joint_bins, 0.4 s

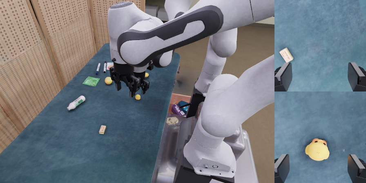R joints 8 11 21 -146 -10 156 102, 388 -18 72, 0 0 -100, -95 32 0, 65. L joints -7 -34 5 -153 4 120 59, 356 241 288, 0 0 -100, -95 32 0, 63. Camera 129 738 767, 25 -71 -66, -94 -34 0

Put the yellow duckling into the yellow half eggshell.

128 128 128 128 128 128 128 196 129 128 127 128 127 128 128 188
